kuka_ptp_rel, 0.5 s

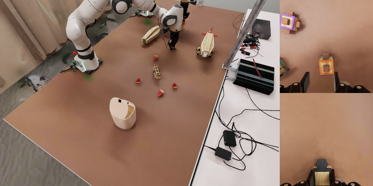R joints 41 52 7 -79 -9 131 -117, 508 6 16, 0 1 -100, 21 98 1, 31. L joints -24 6 2 -141 4 148 -86, 453 356 104, 2 3 -100, 88 -48 1, 45. Camera 861 -1146 848, -33 52 -78, 87 50 -3

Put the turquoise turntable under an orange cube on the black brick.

R: PTP_REL {A1 0.00, A2 -0.01, A3 -0.01, A4 0.00, A5 -0.01, A6 -0.05, A7 0.00}
R: GRIP(0.4)
L: PTP_REL {A1 1.37, A2 0.24, A3 -1.52, A4 0.02, A5 0.43, A6 0.47, A7 -1.75}
L: GRIP(44.3)
